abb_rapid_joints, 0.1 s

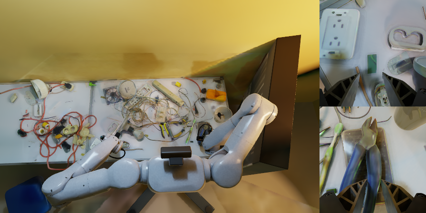R joints -159 57 93 -143 144 -42 -39, 197 -241 72, 30 -13 -95, -16 -98 9, 20. L joints -2 14 49 -135 -135 -17 62, 179 361 68, 13 22 -97, 87 -50 0, 35. Camera 7 51 1341, 31 0 -95, -3 -100 -2
T_ROB_R: MoveAbsJ [-159.3,56.7,93.0,-142.5,143.7,-42.2,-38.8], vmax, fine, tool0;
T_ROB_R: g_MoveTo 20.4;
T_ROB_L: MoveAbsJ [-2.2,13.9,49.2,-135.0,-135.4,-17.1,61.8], vmax, fine, tool0;
T_ROB_L: g_MoveTo 35.3;

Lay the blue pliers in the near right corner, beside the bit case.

T_ROB_R: MoveAbsJ [-159.3,58.4,87.1,-142.1,147.3,-43.7,-31.2], vmax, fine, tool0;
T_ROB_R: g_MoveTo 0.0;
T_ROB_L: g_MoveTo 36.4;
